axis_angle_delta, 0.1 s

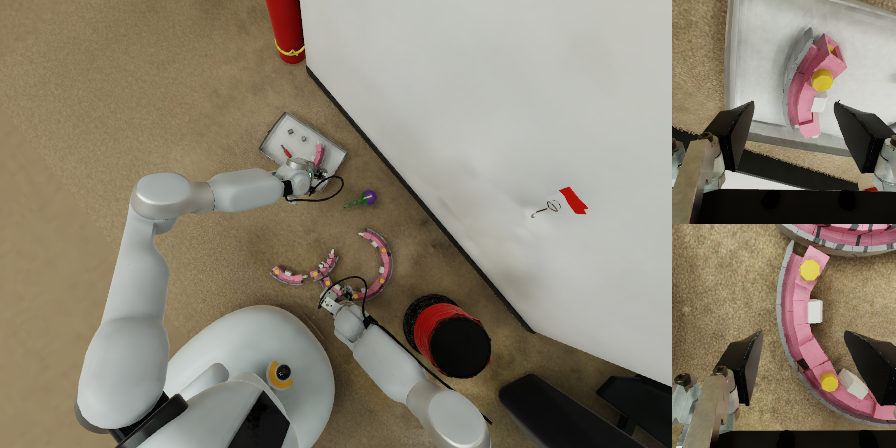R 270 23 92, -3 17 -99, 98 22 1, 65. L 512 427 84, 36 16 -92, -48 87 -3, 65. Camera 382 164 1267, 4 5 -100, 76 -65 0

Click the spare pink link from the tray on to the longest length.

right position: 0.0 0.0 0.0; rotation: 0.09 -0.19 0.98 0.3; gripper: 6.6
left position: 0.2 0.7 0.2; rotation: 0.73 -0.23 -0.64 1.4; gripper: 6.6
